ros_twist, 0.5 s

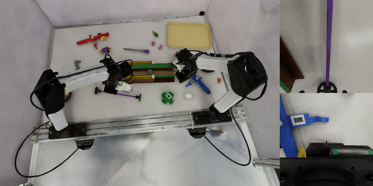R 255 -275 16, 10 5 -99, -44 90 0, 0. L 197 141 87, 9 20 -98, -97 25 -4, 39. Camera -145 5 885, 36 -2 -93, -9 -100 -2

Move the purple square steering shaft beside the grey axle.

right_twist: {linear: {x: -0.003, y: 0.000, z: 0.000}, angular: {x: 0.00, y: 0.00, z: 0.00}}
right_gripper: {position: 0.000}
left_twist: {linear: {x: 0.000, y: 0.003, z: -0.004}, angular: {x: 0.01, y: 0.01, z: 0.00}}
left_gripper: {position: 0.039}
